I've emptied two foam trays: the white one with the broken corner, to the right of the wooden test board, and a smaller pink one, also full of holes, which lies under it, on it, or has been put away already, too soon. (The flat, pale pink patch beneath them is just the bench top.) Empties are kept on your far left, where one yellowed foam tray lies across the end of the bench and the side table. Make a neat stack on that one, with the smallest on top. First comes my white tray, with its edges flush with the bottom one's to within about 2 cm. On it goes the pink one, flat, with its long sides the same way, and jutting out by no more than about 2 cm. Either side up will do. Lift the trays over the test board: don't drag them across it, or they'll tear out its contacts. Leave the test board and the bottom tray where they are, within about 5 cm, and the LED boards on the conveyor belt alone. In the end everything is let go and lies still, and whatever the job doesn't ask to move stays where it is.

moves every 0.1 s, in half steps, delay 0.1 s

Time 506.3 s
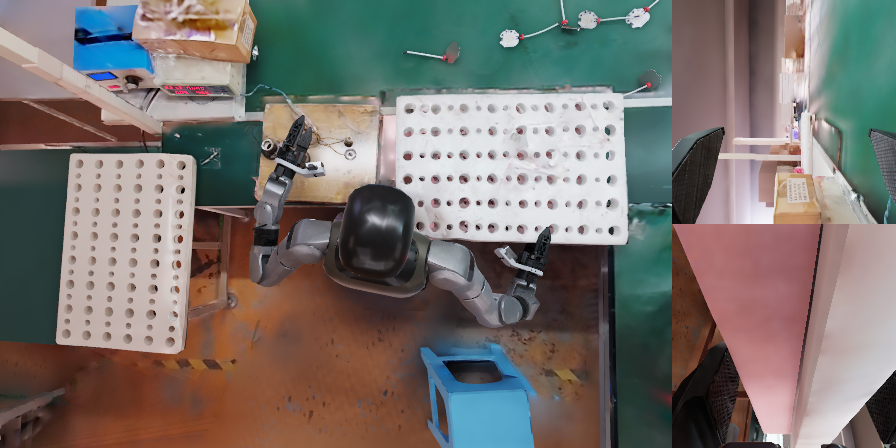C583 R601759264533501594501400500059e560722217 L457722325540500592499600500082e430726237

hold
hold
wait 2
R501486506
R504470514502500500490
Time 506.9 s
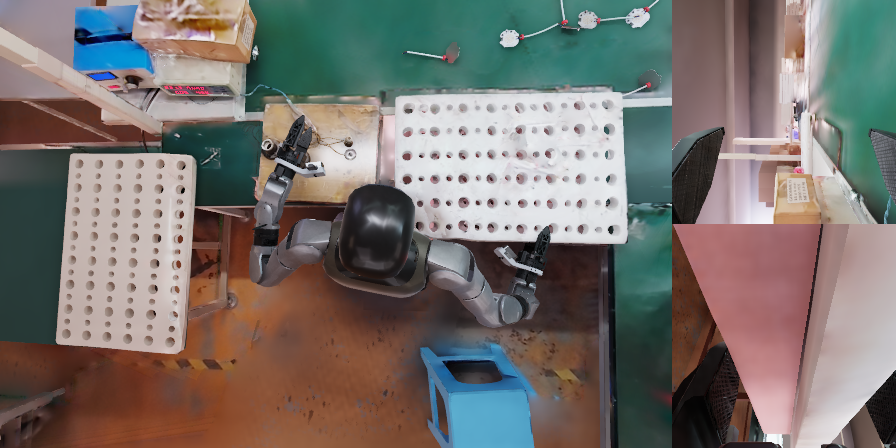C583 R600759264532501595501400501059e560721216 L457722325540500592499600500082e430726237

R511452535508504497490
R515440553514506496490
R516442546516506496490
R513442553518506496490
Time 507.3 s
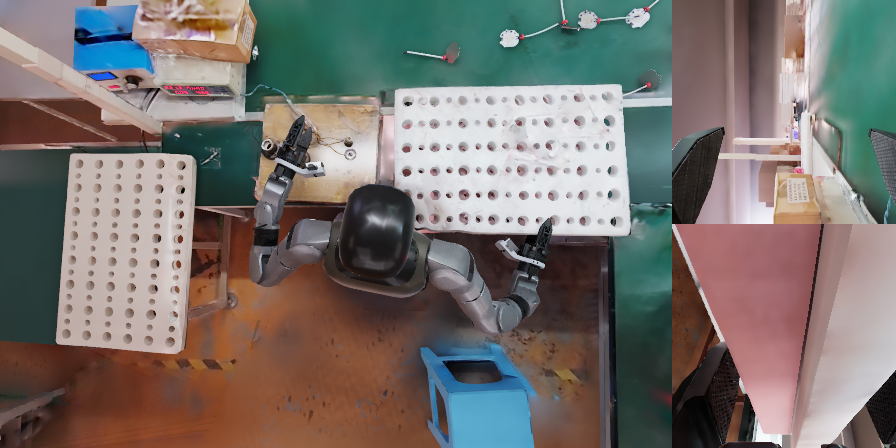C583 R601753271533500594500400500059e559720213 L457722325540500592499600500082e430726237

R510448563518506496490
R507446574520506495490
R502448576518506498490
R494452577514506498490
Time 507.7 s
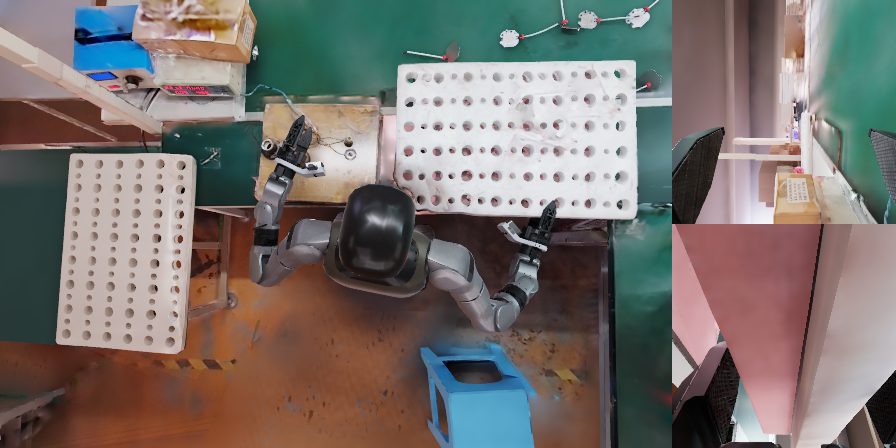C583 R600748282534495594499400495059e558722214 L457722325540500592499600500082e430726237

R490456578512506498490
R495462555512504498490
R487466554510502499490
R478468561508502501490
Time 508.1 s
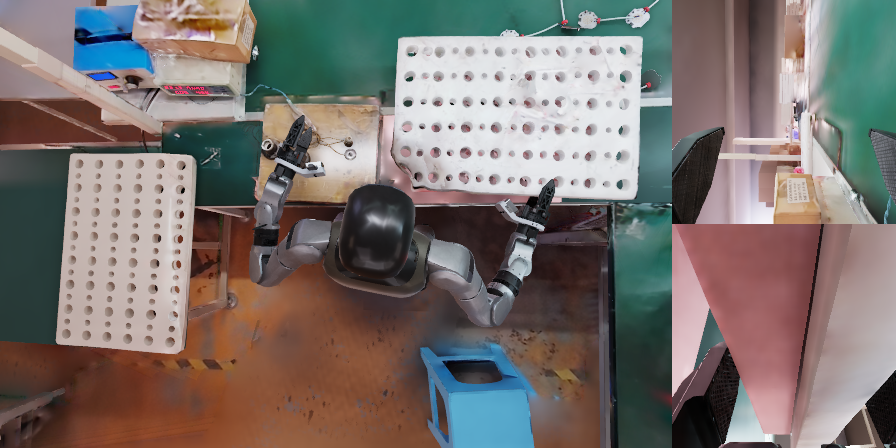C583 R599745292537494593500400494058e557725217 L457722325540500592499600500082e430726237

R469462576510502501490
R477466555508500499490
R474468552506500497490
R467468559
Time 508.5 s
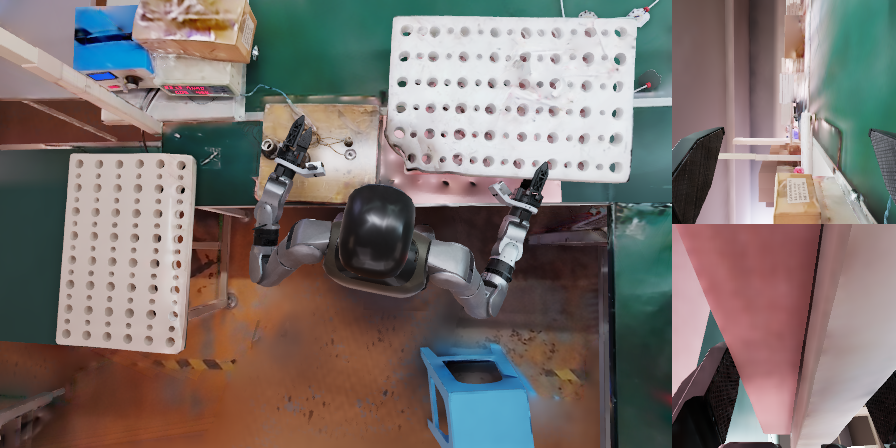C583 R594743302538495593501400494058e555729221 L457722325540500592499600500082e430726237

R457460572508502499490
R466464553506500497490
R466464549
R459460556504500498490
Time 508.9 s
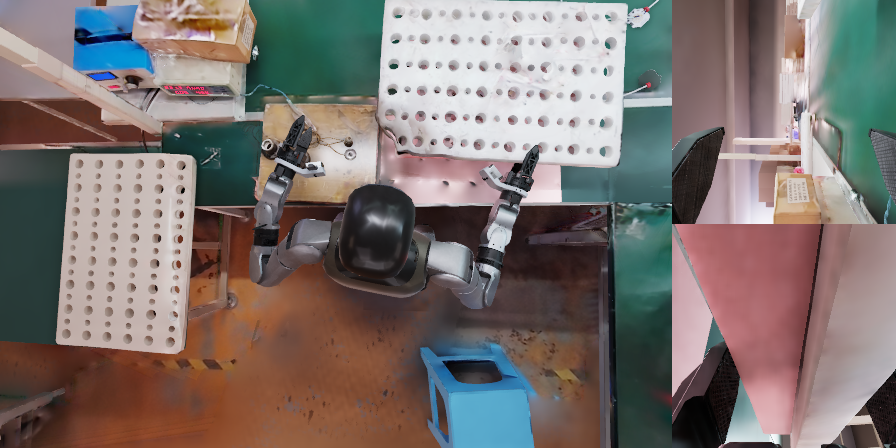C583 R588741312538496592502400495058e553733227 L457722325540500592499600500082e430726237

R448454567506500499490 L502500502
R460460547508500497490
R461460543505502495490 L510502503
R454458548 L517500504500498500500
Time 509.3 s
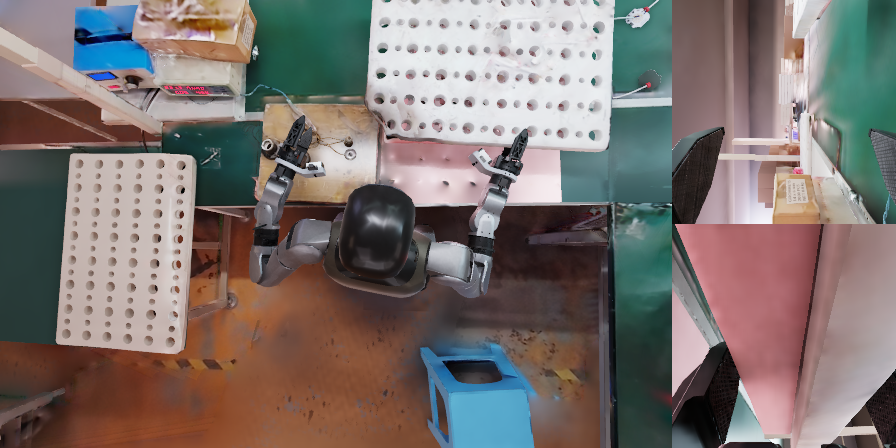C583 R582738320539498592503400497058e551736233 L457722325541501591499600499082e431726237

R441448562506500497490 L523498507
R453454544506498497490 L517500506
R455456540503500496490 L530500510500496500500
R449452545503502496490 L542500515
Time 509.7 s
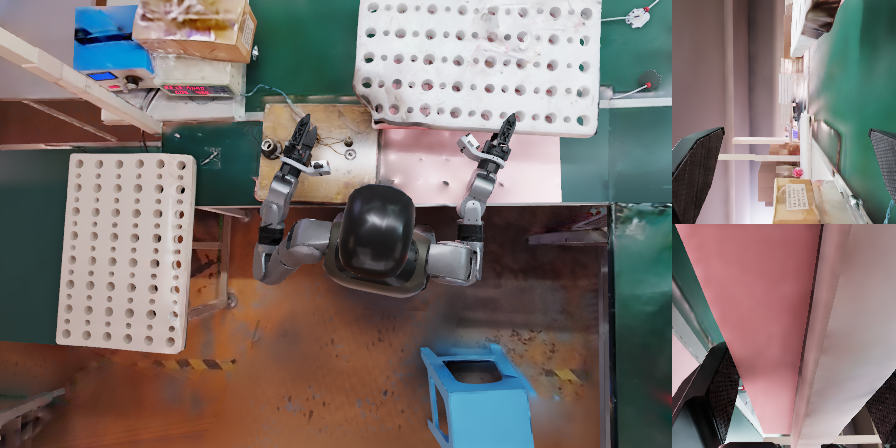C583 R574735328540501592503400500058e548738241 L461722326539501592499600499082e433729239

R435442557505502495490 L555498517502494500500
R452450538507500495490 L538502511
R454454534505502495490 L546502512500496500500
R447452539503504496490 L561500516498496500500
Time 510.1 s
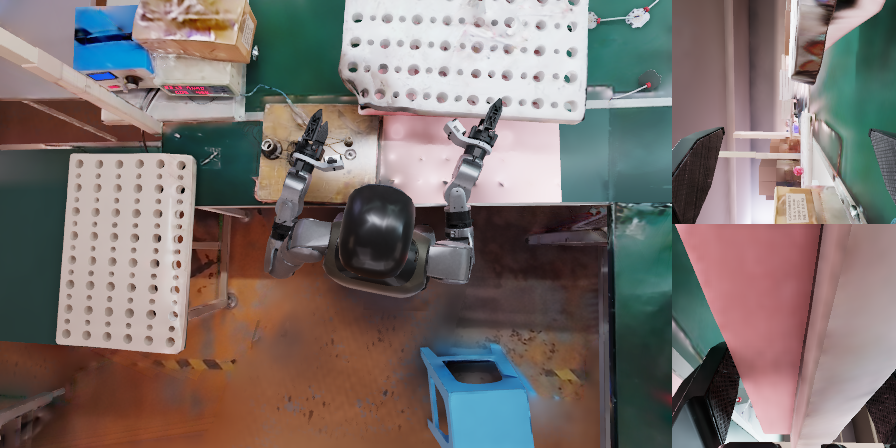C583 R566731335541504591503400502058e544739249 L468723329536501593499600500082e439734243

R435442547505502495490 L571498519
R443446540505500493490 L569500517500496502500
R457454528505502495490 L563502516500496502500
R463456523507502495490 L556502515
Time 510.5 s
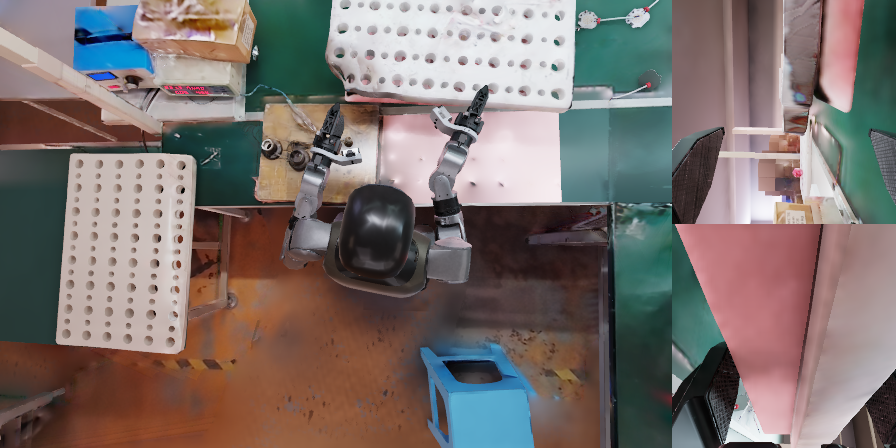C583 R557727342542506591503400505058e540738257 L479722332533500594500600500082e446739249

R466456520509500495490 L548502512500498502500
R476458515509500495490 L535500506
R483462508510498497490e508490519 L531500504
R487462506512498496490e514490516 L529496504500500500500
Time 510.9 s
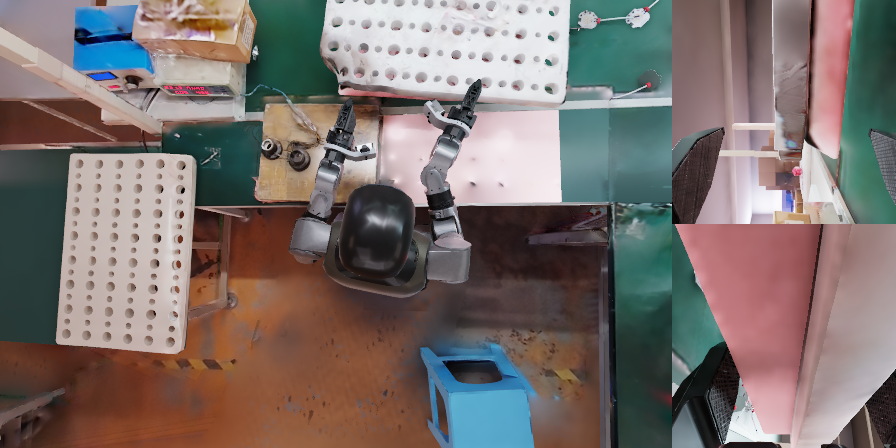C583 R555726344543507590501400507058e539737260 L484723334531501595498600499082e452741252

R487464506512498498490 L531494504
R485466506512498500490 L527494503
R487466506512498500490 L525494503
R493472505510498499490 L525494503
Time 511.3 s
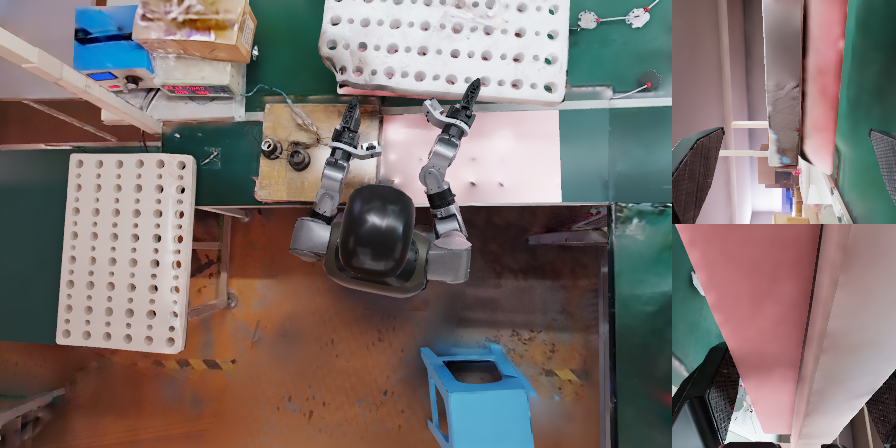C583 R553725344543506590502400505058e540736261 L487723335530502595498600499082e455742253

R494478503508498497490 L525494503
R496486501 L524494501502500498500
R500494500e513496504 L520492499
R500496500e513496504 L516490500
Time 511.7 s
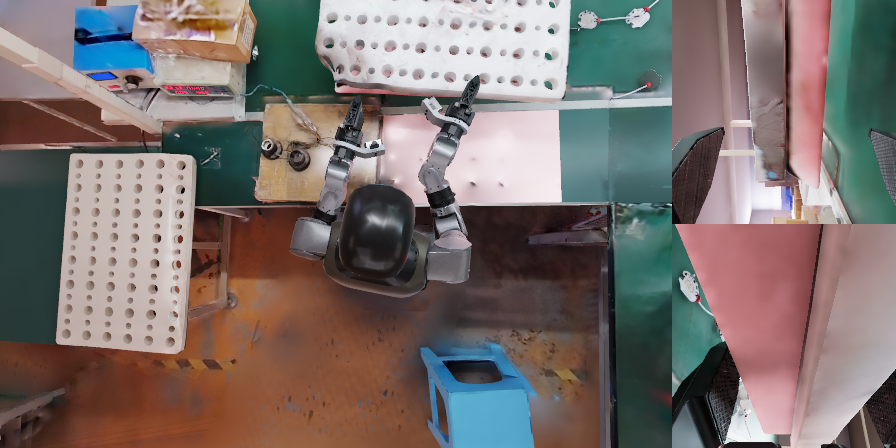C583 R553722345542502591500400502058e540736262 L489724336529502596498600498082e457742254

L514490498
R498506500 L514490498
L514492498
L514492498
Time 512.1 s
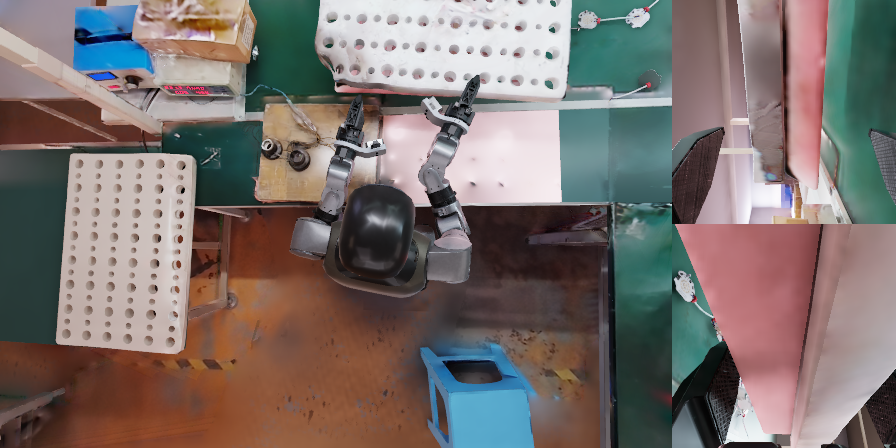C583 R553721345542502591500400502058e541736262 L489723336529502596498600499082e458742254

L510494499
L506494499
L504496499
hold
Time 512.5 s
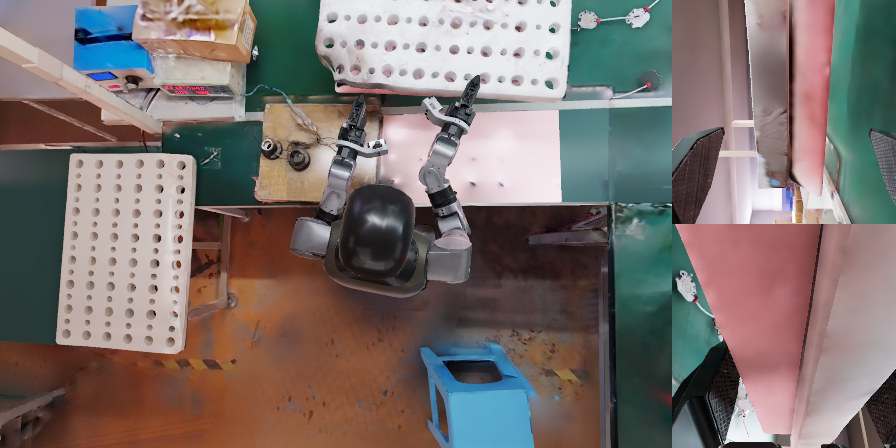C583 R553722345542502591500400502058e542736262 L490722336530501595499600499082e458742254

hold
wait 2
L505500511
L511500525
L519502542500498502500
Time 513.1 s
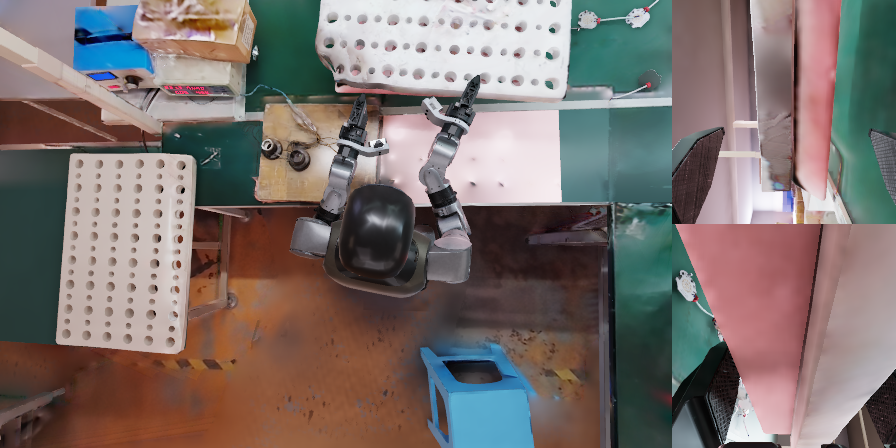C583 R553722345542502591500400502058e542736262 L492721337531500595499600500082e459742257

L522506550
L515508536
L510508533498496500500
L510506529
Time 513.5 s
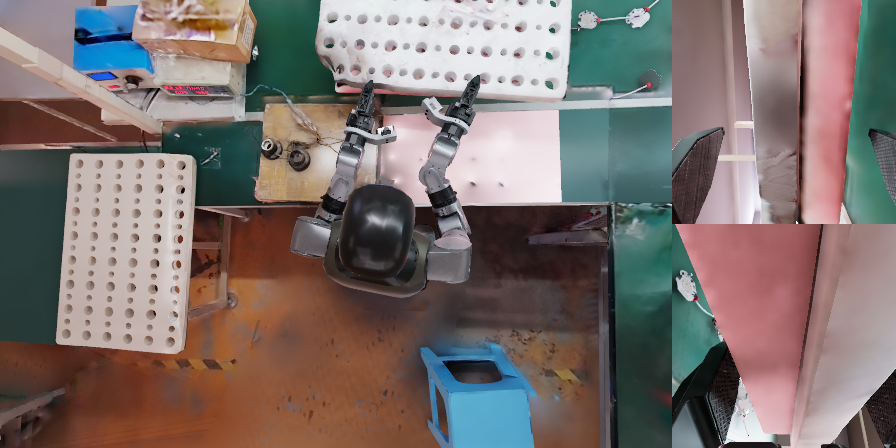C583 R553722345542502591500400502058e542736262 L495722344530500595498600500082e463742263

L512502531
L509504525e500494528
L504502518e495494523
L506502513498498500500
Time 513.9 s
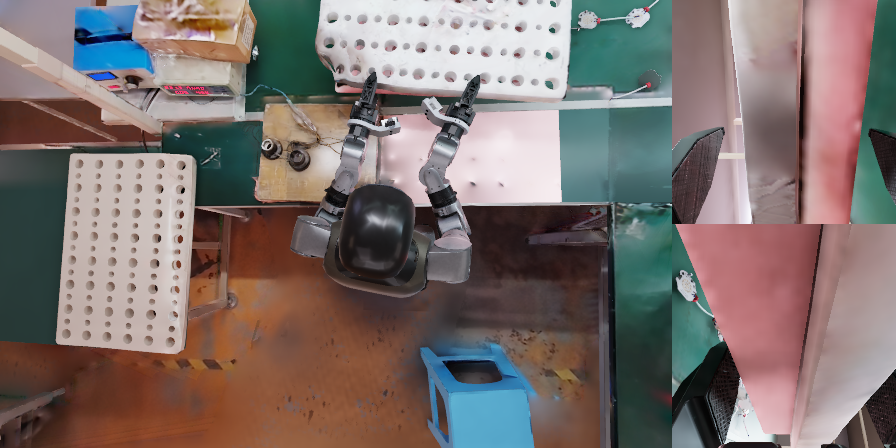C583 R553722345542502591500400502058e542736262 L497722349528500596497600501082e464741267

L508502513
L508500515
L508500513
L508500513
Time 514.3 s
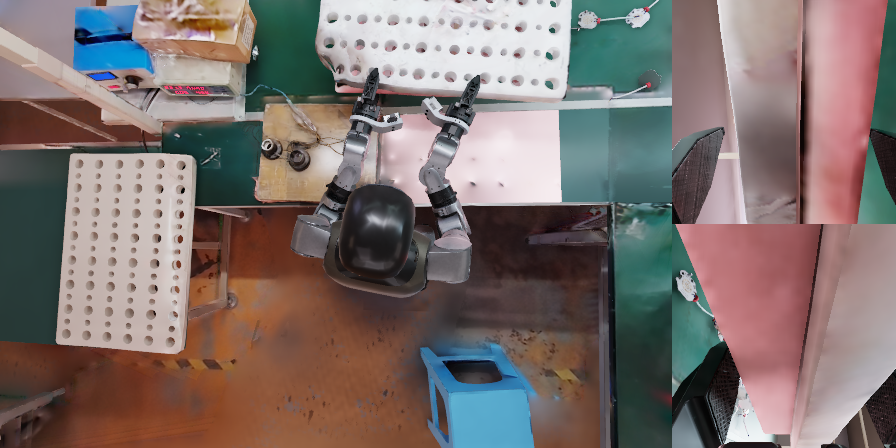C583 R553722345542502591500400502058e542736262 L498722351528501596497600500082e464741269

L505498511
L501498508502498498460
L499498506502498498460
L501498504502500498460e493498507
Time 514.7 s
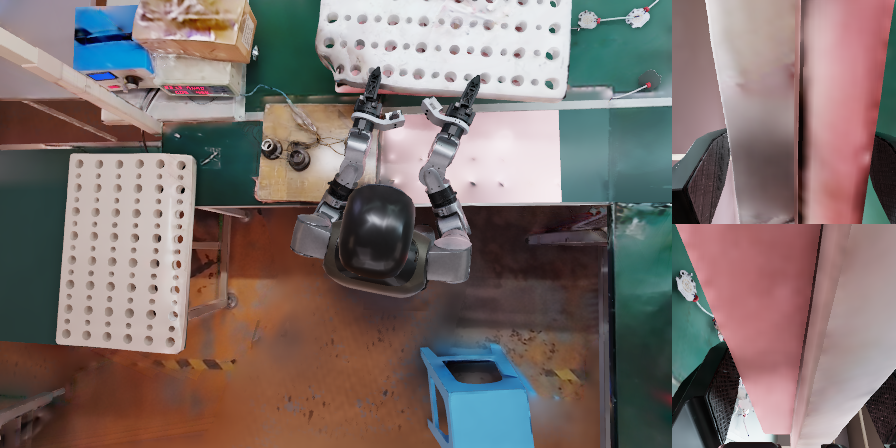C583 R553722345542502591500400502057e542736262 L499722352527501596498600500056e465740270

R498500500500500500460 L500498502500500500460e493498507
R498500500500500500460 L498498502500500500460
R498500500500500500460 L498498502500500500460
hold
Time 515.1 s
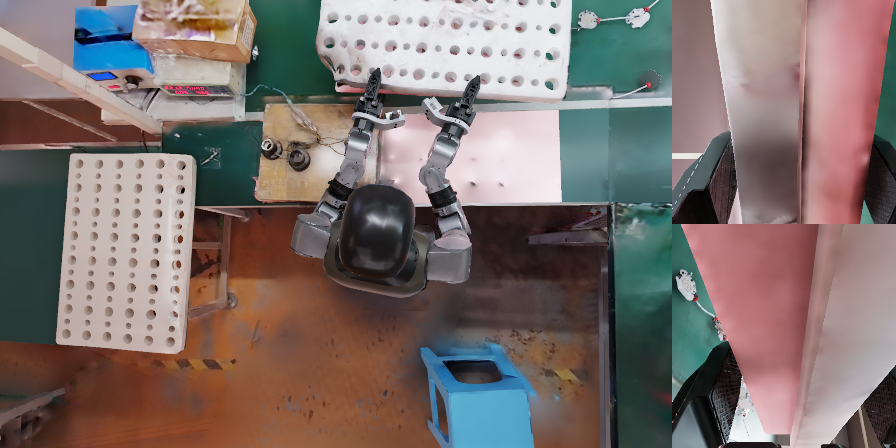C583 R553722345542502591501400502056e542736262 L499722352527501596498600500056e465740271

hold
hold
hold
R498498500500500500527
R498500500500500500527
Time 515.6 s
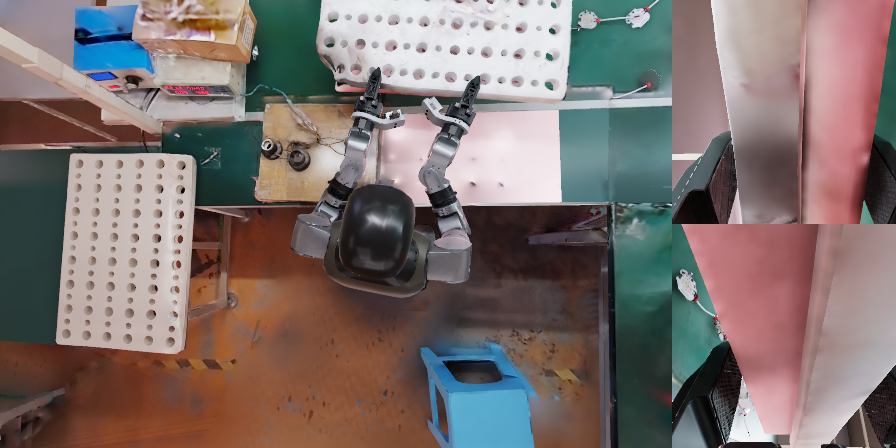C583 R553721345543502590501400502060e541736262 L499722352528501596498600500057e464740271

R500500502500500500523
R502504500498500500505 L502490498
R502506500 L502490498
R502506500 L502492498
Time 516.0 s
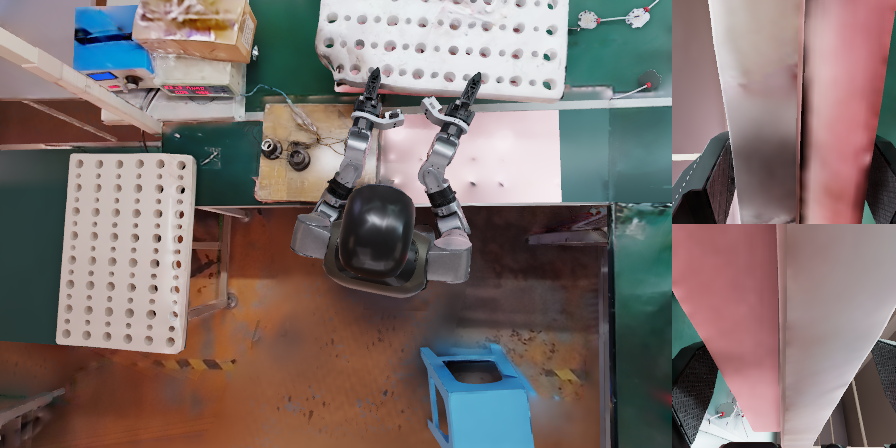C583 R553721345542501591500400501082e541736262 L499723352527502596497600499058e464740271

R502506500 L502494498
R503504492
R506504483
R509502461
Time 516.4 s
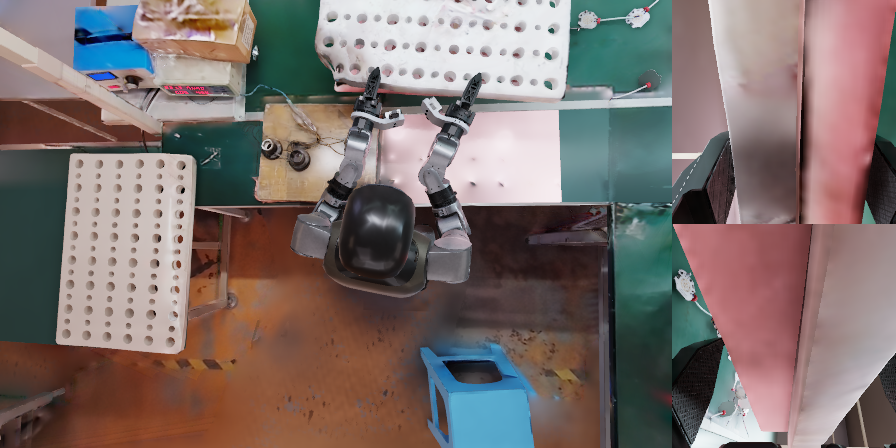C583 R553722343542502591501400502082e542736260 L499722352527501596498600500058e464740271

R511498442
R519496427 L494498497502498498490
R525492424506498501500 L487496494506498497490
R526492434e538498437 L485492494508496497490
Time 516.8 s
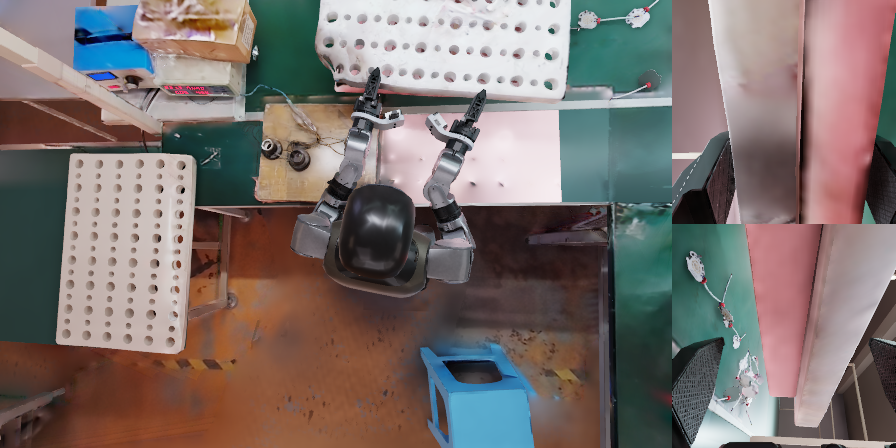C583 R557723332543503590500400503082e546737251 L498722351527500596498600501058e464740270

R528494438504496503500e540490434 L472484489514494496490
R538502437503496506500 L460480483517492494490
R542508436503496506500 L453478480519490492490
R549502439505496505500 L444470475525488491490
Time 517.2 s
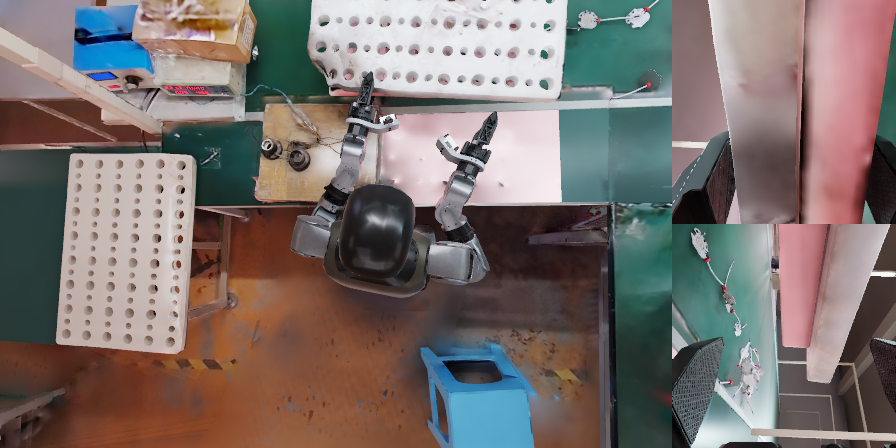C583 R563724320541503591501400503082e553735237 L493720349523491597501600509058e461741266

R551502439505496505500 L437466468529488488490e465504466
R547500446505498505500 L440466469527488489490e466502468
R543498454506498503500 L439464465528486486490
R539498461506498503500 L440464459528486486490
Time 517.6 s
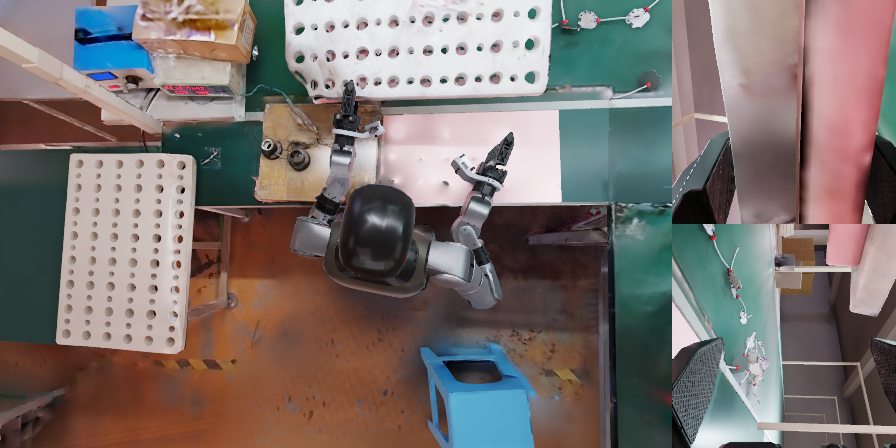C583 R571726311539503592504400502082e557729224 L483714343515474595507597525058e457742260

R534498465 L443470461527486489490
R522496479 L440468459527486489490
R513494490 L440466453529486488490
R507496495 L444470455525486491490
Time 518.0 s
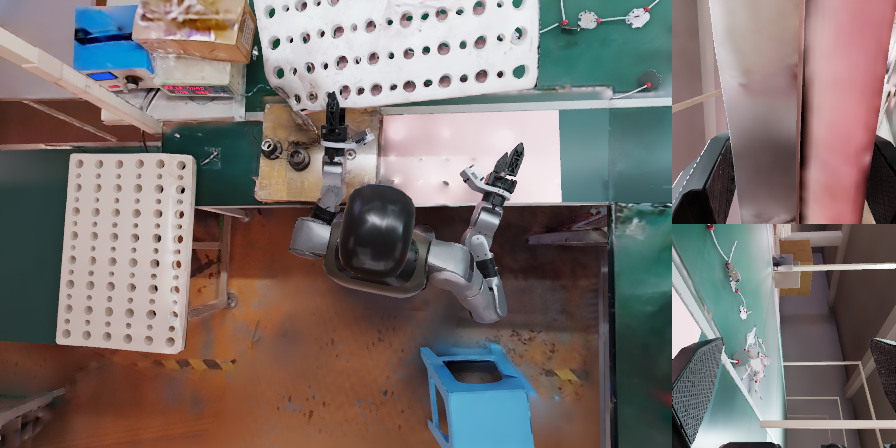C583 R574726307538501593505400499082e558726218 L473709336505458591511590541058e454742253

R507500495 L444468453527486490490
R507500495 L443470449527486489490
R507500493 L447474450525486489490
R505500495 L447472448525486489490
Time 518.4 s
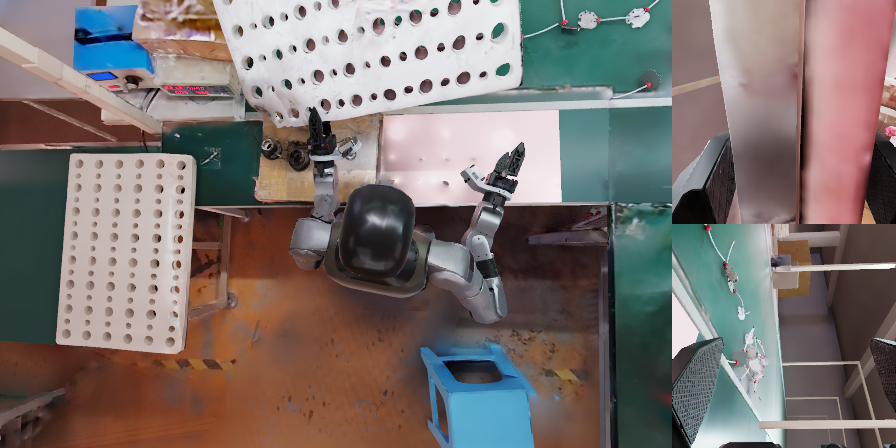C583 R575726307538502592505400500082e558726218 L463703327494444582513581557058e453741246

L447472446527486490490
Re492506497 L449476448525488491490
Re490506497 L451474448525488491490
L450474444527486490490
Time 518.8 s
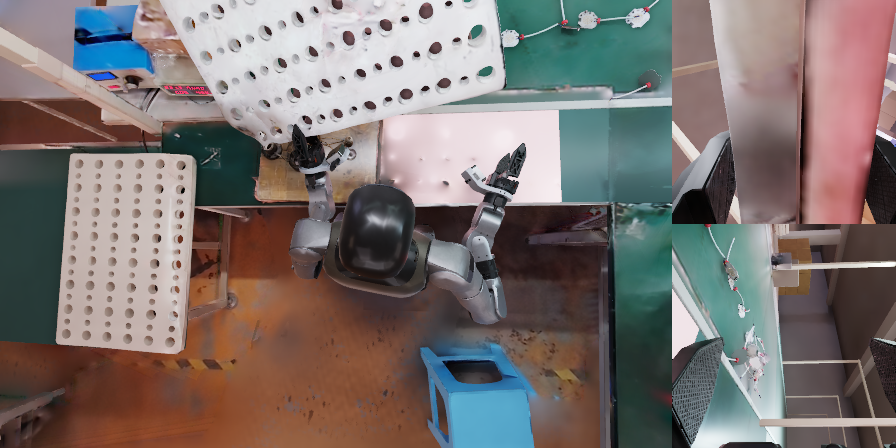C583 R575726307538501592505400499082e557726218 L455698318483432571513570570058e452739240

L455476447525488491490
L455478447525488491490
L453478446527488490490
L458482453523488493490
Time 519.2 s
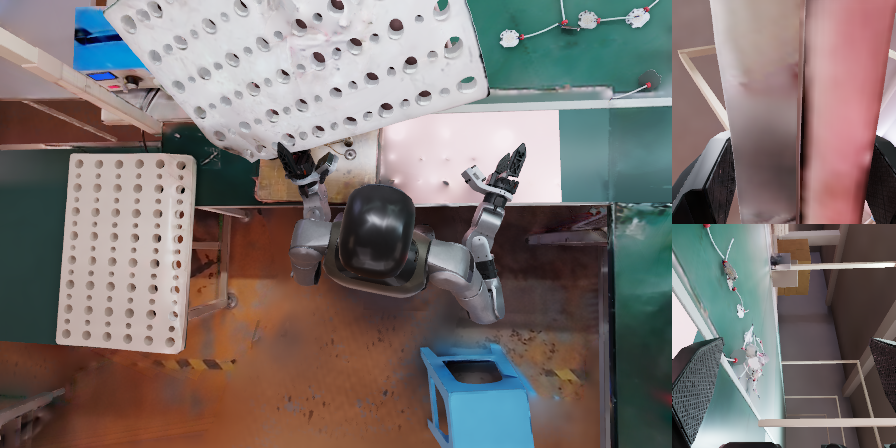C583 R575725307538501592504400500082e557726218 L446693308473422556511555583058e452738237

L454482453525486491490
L448482454527486490490
L457488467519490492490
L453488478521490489490
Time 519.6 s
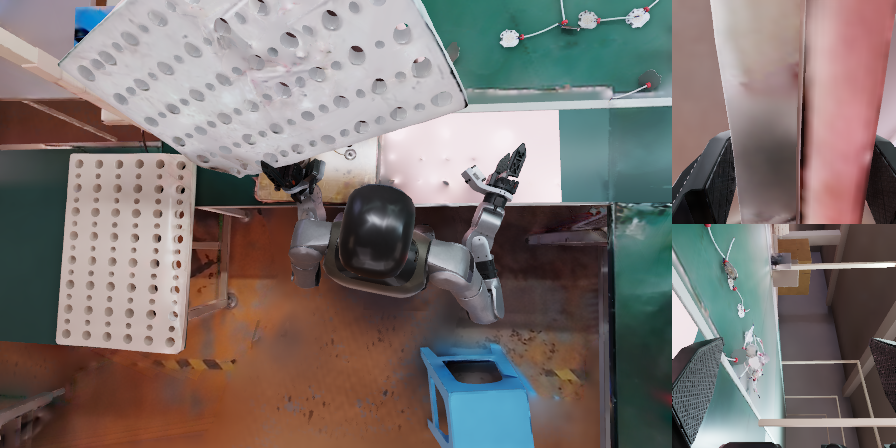C583 R575726307538501592504400500082e557726218 L438689300463415538507538592058e451738237

L446488485525490487490
L428490491532490480490
L422498504527494476490
L413502513525498473490
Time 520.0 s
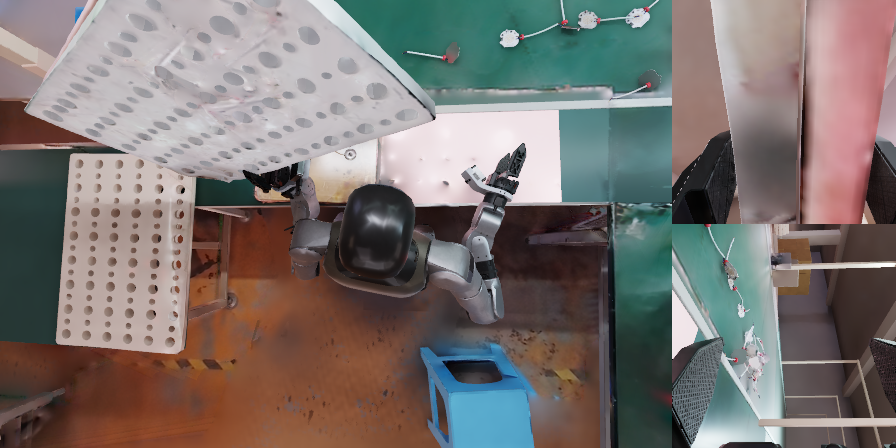C583 R575726307538501592504400500082e556726218 L428686297451415518505518598058e450739243

L409506516524502471490
Re490506499 L407508512524506471490
Re490506497 L406508506524508471490
L436506504514506482490
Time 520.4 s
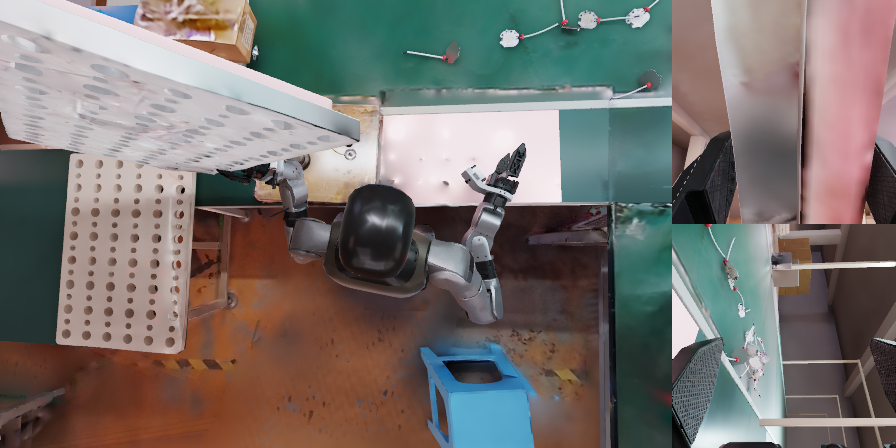C583 R575726306539502592505400500082e556727218 L413686298435424504509497600058e448740252

L437506498516508484490
L433504493520512483490
L443502495516510486490
L440504490516510486490
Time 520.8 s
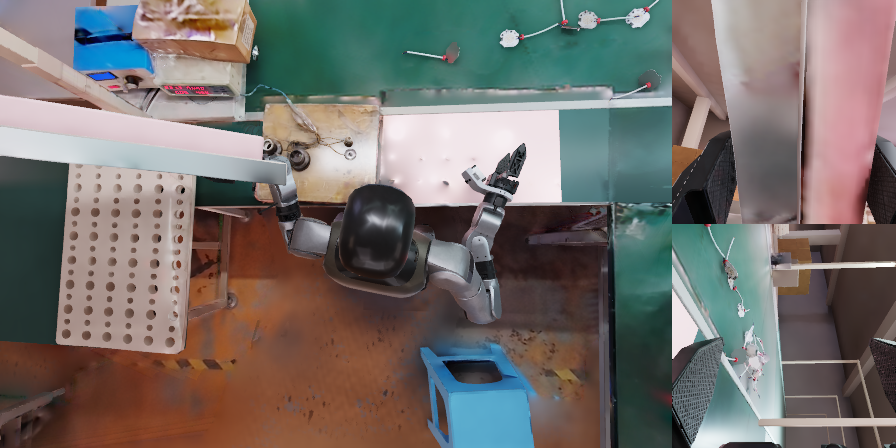C583 R575726306538501592504400500082e555727218 L402688296425434496512481598058e446740256

L434504486520512485490
L444502487517510490490
L441506481521510489490
L437504478525514489490
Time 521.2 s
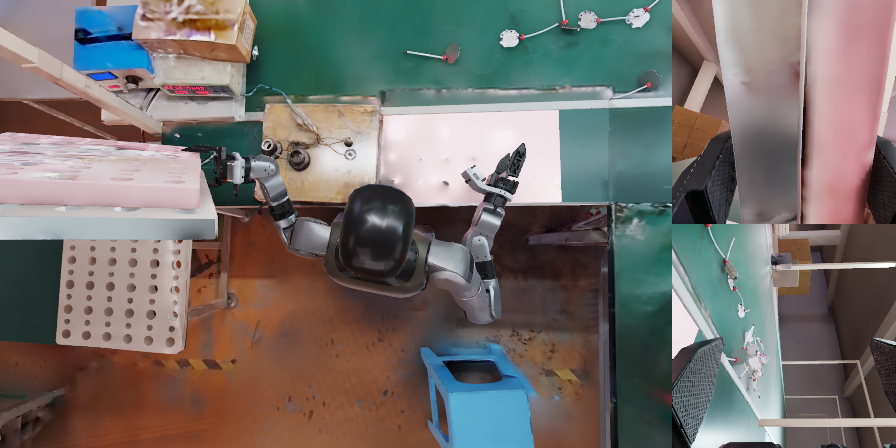C583 R575726307538501592504400500082e555727218 L393690293419442492514468594058e444739257

L449502482519510492490
L447506479521512491490
L440506475525514493490
L451502478520510495490
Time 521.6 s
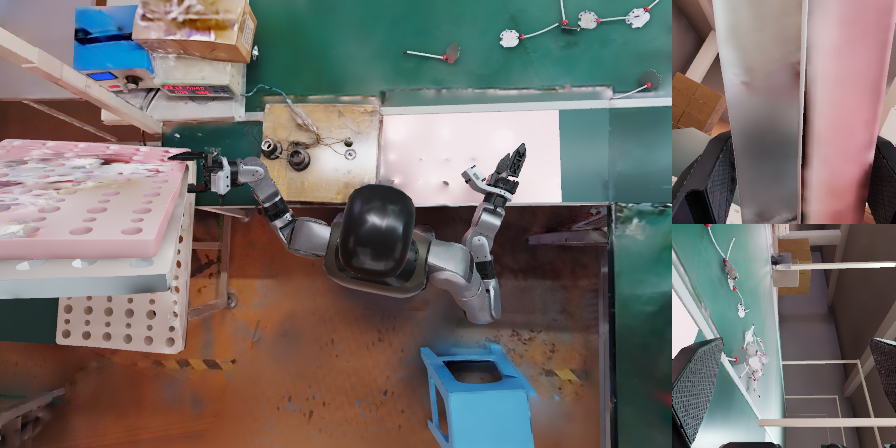C583 R575726307538501592504400500082e555727218 L383694289412453489515450585058e443738258

L450506474523510493490
L448508472528512494490
Re490506499 L437522464535514489490
Re490506499 L435526462537514489490
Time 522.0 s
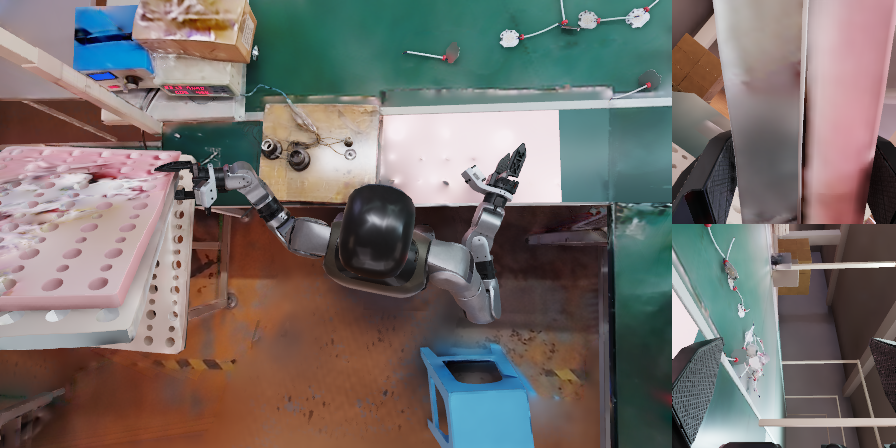C583 R575726306538502592505400500082e555727218 L374699284407465486514434574058e442738259

L441528465537514491490
L445528467537512493490
L452530468536510495490
L456532471536510495490
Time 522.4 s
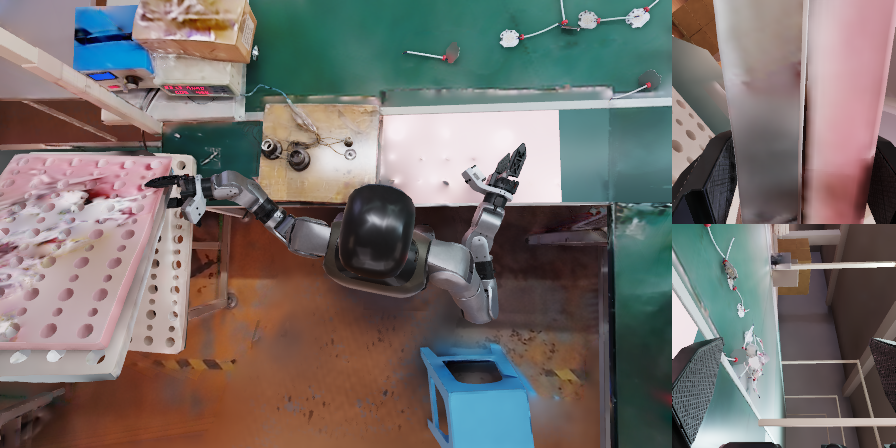C583 R575726307538501592504400500082e554728218 L365708279403480486509416554058e442738261

L465530476532508498490
L469530480530506498490
L476530483526504501490
L478532485524504501490
